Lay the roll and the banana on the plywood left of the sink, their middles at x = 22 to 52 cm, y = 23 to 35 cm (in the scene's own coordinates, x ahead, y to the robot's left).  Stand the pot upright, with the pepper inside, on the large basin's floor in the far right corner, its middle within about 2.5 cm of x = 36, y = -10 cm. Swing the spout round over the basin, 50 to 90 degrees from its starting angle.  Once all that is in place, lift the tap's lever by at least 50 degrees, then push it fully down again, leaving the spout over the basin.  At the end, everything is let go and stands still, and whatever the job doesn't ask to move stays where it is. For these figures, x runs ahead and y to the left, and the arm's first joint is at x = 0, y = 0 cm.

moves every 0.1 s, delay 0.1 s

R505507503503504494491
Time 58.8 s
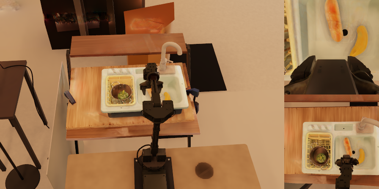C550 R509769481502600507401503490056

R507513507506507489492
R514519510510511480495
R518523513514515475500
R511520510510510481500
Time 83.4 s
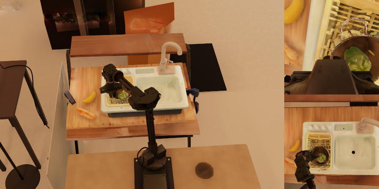C550 R465775480501600500405501470006

R500500500500500500494
R500501500500500500494
R500491500501500501494
R500481500
R499469499502498501494
R499461499502496501494
R500460499501496501494
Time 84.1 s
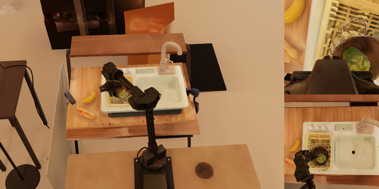C550 R465771480502600499405501470006

R501460500502497501495
R502470500502497501495
R503479500502498501495
R503486498
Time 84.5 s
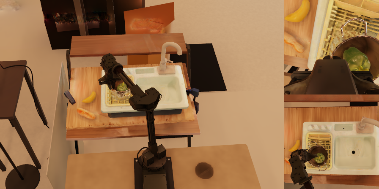C550 R465761481502600499405501468006

R502489498
R502491498
R502491499
R502491499
R501491498
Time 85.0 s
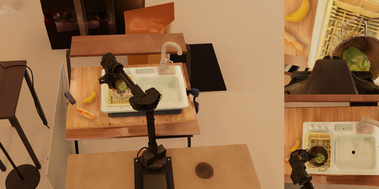C550 R465760481502600499405501468006

R501494499
R501497500
hold
hold
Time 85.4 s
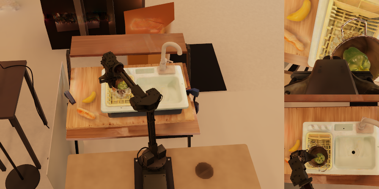C550 R465758481501600500405501467006

hold
R503494500500499500495
R507488501
R521487504500499500495
R533489506500498500495
R548495512501499501495
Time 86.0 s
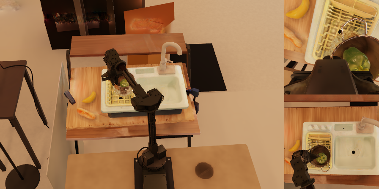C550 R472753482501600500407501463006

R558499515501499501495
R564501517501500501495
R565501516500501501495
R558511514499501500495
